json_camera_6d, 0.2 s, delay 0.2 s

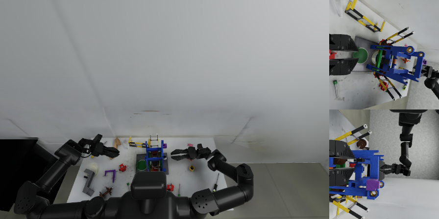R 60 344 1049, -99 12 -1, -9 -75 65, 20. L -348 325 1031, 73 39 56, 22 64 -73, 15. Camera 1232, 2 -67 -74
{"right": {"position": [0.060, 0.344, 1.049], "rotation": [-0.074, -0.646, -0.760, -0.095, -0.754, 0.650], "gripper": 0.020}, "left": {"position": [-0.348, 0.325, 1.031], "rotation": [0.645, -0.660, -0.385, 0.222, 0.644, -0.732], "gripper": 0.015}}

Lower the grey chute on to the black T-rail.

{"right": {"position": [0.099, 0.332, 1.066], "rotation": [-0.260, -0.608, -0.750, -0.121, -0.751, 0.650], "gripper": 0.021}, "left": {"position": [-0.374, 0.327, 1.010], "rotation": [0.635, -0.738, -0.227, 0.404, 0.568, -0.717], "gripper": 0.013}}
